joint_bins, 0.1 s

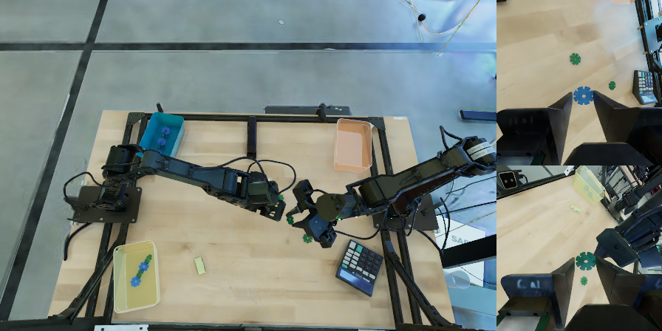R joints 20 74 48 -19 14 -31, -77 -109 179, 0 71 -70, 71 49 50, 32. L joints -4 116 88 -36 -7 -69, -24 -28 106, 8 -44 -89, -42 -83 37, 31. Camera -305 16 1027, 42 1 -91, 2 -100 0

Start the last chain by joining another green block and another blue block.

128 128 129 127 128 128 84 125 127 128 130 126 128 83
